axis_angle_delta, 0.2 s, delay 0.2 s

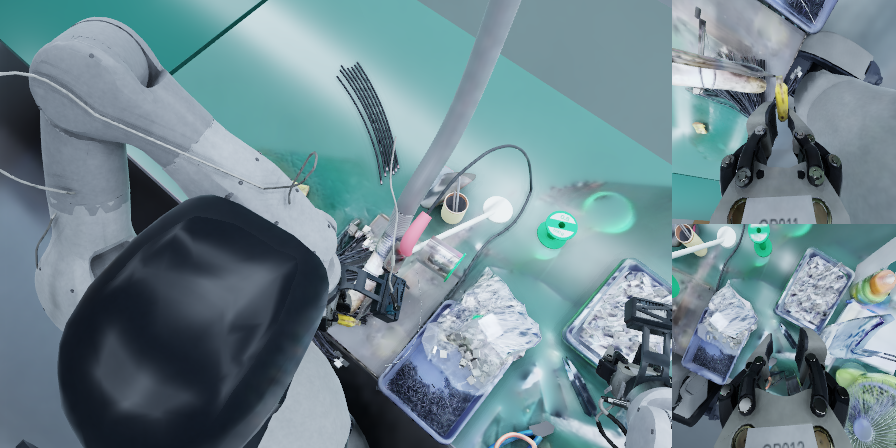R 449 -354 207, 58 27 -77, 45 -89 2, 31. L 218 19 151, 6 -17 -98, -88 -48 3, 13. Camera 17 -169 1094, 31 28 -91, 67 -74 0

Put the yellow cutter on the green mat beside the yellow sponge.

right position: 0.2 -0.3 -2.3; rotation: -0.45 0.78 0.44 14.3; gripper: 3.1
left position: 1.7 5.4 1.4; rotation: -0.07 0.45 -0.89 10.4; gripper: 0.7
